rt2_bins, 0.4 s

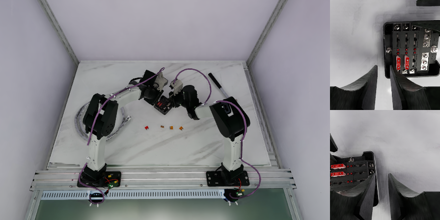R 442 -39 39, 68 62 -38, 67 -74 0, 22. L 419 50 36, 39 -38 -84, -67 -74 2, 22. Camera -169 5 945, 50 -1 -86, -1 -100 1

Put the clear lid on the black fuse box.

0 124 117 179 131 117 128 189 132 127 167 122 117 128 188
